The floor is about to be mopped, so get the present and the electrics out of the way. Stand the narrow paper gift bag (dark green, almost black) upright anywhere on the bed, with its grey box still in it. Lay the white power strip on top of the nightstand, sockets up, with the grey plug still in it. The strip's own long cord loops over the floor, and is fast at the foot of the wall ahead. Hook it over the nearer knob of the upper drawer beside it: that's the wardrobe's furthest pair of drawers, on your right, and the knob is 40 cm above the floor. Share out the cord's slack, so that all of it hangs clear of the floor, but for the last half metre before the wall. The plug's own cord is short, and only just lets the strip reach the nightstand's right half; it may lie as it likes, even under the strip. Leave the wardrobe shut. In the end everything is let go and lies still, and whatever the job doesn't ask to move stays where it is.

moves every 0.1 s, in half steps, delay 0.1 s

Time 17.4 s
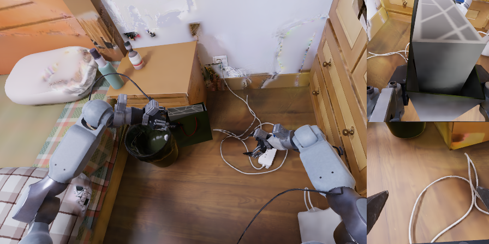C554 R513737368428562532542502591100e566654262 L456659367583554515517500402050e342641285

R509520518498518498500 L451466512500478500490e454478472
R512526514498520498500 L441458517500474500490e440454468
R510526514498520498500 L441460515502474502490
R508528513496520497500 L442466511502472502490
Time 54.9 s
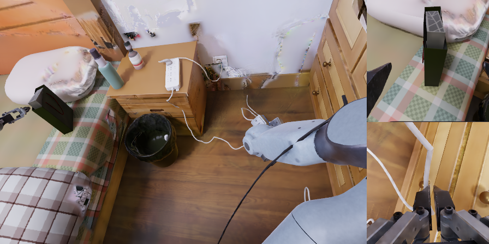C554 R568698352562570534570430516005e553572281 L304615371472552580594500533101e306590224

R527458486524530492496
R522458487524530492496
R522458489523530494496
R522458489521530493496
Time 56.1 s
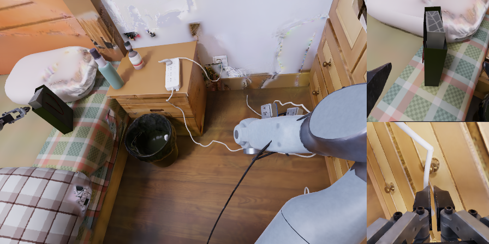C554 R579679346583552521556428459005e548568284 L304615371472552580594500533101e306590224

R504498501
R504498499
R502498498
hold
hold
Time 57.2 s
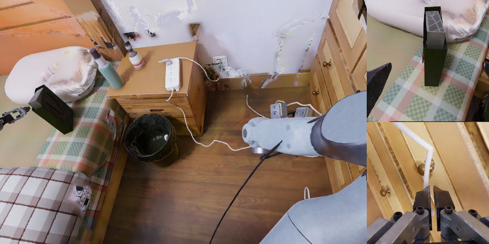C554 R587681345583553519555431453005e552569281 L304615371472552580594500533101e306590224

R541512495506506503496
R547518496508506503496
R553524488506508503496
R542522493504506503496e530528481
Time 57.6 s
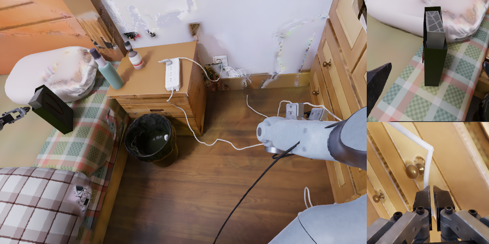C554 R598685343582555516554435447005e557573277 L304615371472552580594500533101e306590224

R535522496e529530484
R534528493
R527530496504500501496
R525532494506500499496
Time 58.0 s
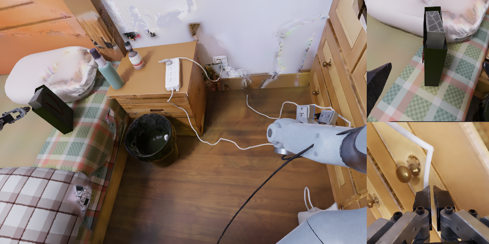C554 R604688343582555517554436445005e561577275 L304615371472552580594500533101e306590224

R515534496517500497496
R508534501525500496496e525546494
R498536498523500498496e525548494
R499532496518502499496
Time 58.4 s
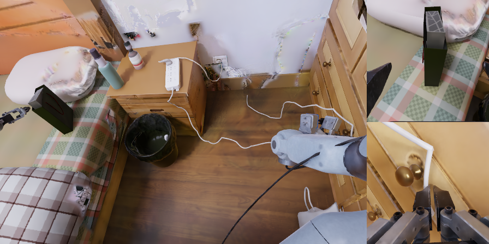C554 R607694343583549524552443437005e564583275 L304615371472552580594500533101e306590224

R498524500516500499496
R498514500510500500496
R498514498508500499496
R500514502511500498496
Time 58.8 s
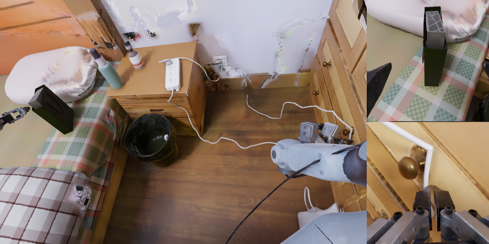C554 R607697343584546529551449431005e566588275 L304615371472552580594500533101e306590224

R500518500511500498496
R500518500512500498496
R500512500510500500496
R500508498
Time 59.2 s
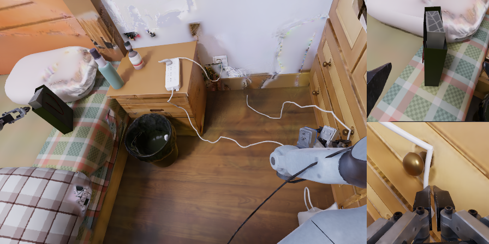C554 R607700343585542533551454427005e566591277 L304615371472552580594500533101e306590224

hold
hold
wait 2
R502504502
R502508502
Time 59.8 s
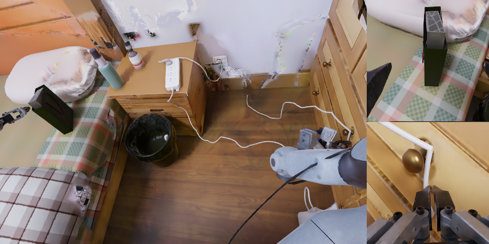C554 R607701343585542533551455427005e566592277 L304615371472552580594500533101e306590224

R500510502
R500508502
R495506503500500500514
R493506503500500500511
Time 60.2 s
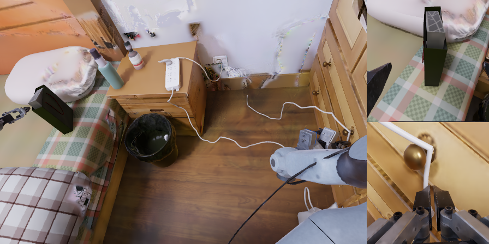C554 R607702344585541533551455427006e566593278 L304615371472552580594500533101e306590224

R489506502500500500519
R490504500500500500512
R483504503500500500508
R475506504
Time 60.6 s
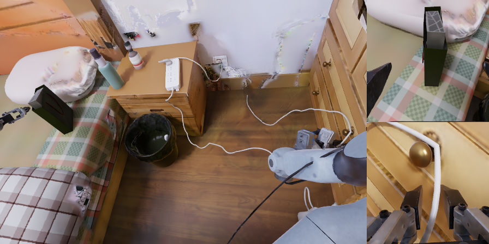C554 R605703344585541533550455426023e565594280 L304615371472552580594500533101e306590224

R463508506
R457508505
R449506502
R446504497
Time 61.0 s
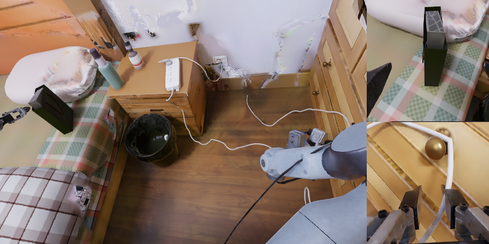C554 R599704345585541533550455426025e562594285 L304615371472552580594500533101e306590224

R437498492496498501500
R429492486
R429472488488496500540
R435454489478494500540
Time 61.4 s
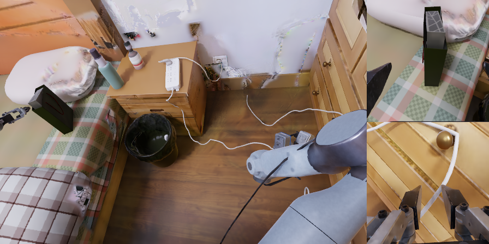C554 R585702342585542531550451428035e556590289 L304615371472552580594500533101e306590224

R444434497472492499540e465424502
R449426500468490499540e458412499
R463430504472490495535
R472446499478492496523
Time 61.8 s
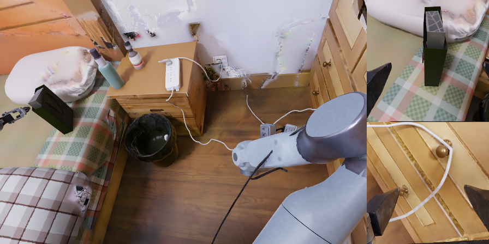C554 R575689342584547527553437443092e550579290 L304615371472552580594500533101e306590224

R484472497488496498509e476464498
R494490499e479478505
hold
hold
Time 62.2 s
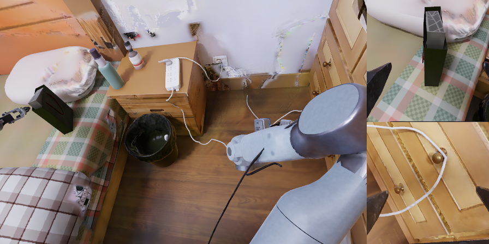C554 R573685342584548525553434447100e547573289 L304615371472552580594500533101e306590224

hold
hold
hold
hold
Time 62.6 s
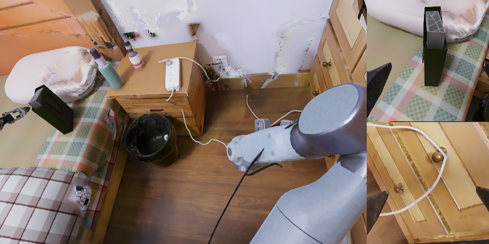C554 R573686341584548525553434447100e547573289 L304615371472552580594500533101e306590224

hold
hold
hold
hold
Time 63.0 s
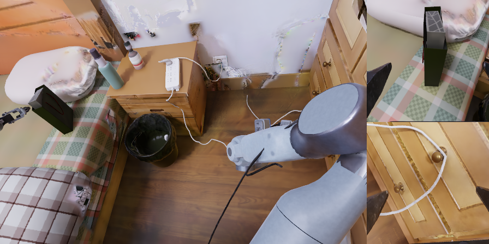C554 R573686341584548525553434447100e547573289 L304615371472552580594500533101e306590224

hold
hold
hold
hold
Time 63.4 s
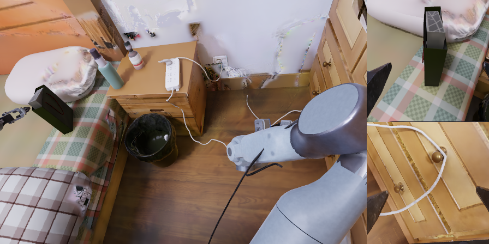C554 R573686341584548525553434447100e547573289 L304615371472552580594500533101e306590224

done
